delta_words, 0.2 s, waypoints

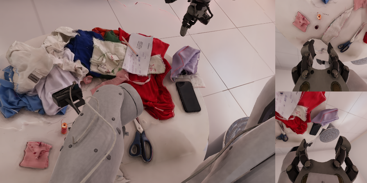R 375 549 679, 25 97 5, 72 -22 66, 100. L 35 647 258, -15 97 17, 76 0 65, 40. Camera 822, 24 81 53, 96 -28 0

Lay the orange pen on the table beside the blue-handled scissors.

R left 8 down 2 away 3 tipnear 3 tipright 5 close 5 L left 25 near 28 tipaway 3 ccw 3 tipleft 3 open 2
